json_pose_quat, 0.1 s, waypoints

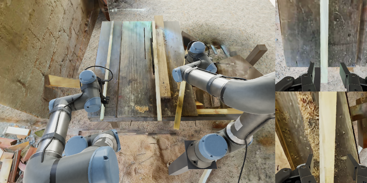R 476 -298 76, 0 -1 -100, -26 -97 1, 56. L 286 264 92, 0 0 -100, -1 -100 0, 44. Camera -175 25 1043, 50 1 -86, -1 -100 -1
{"right": {"position": [0.476, -0.298, 0.076], "rotation": [0.004, 0.991, -0.131, -0.001], "gripper": 0.056}, "left": {"position": [0.286, 0.264, 0.092], "rotation": [0.002, 1.000, -0.004, 0.001], "gripper": 0.044}}

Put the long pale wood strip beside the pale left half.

{"right": {"rotation": [0.002, 0.992, -0.130, 0.000]}, "left": {"position": [0.346, 0.253, 0.122], "rotation": [0.003, 1.000, -0.003, 0.002]}}
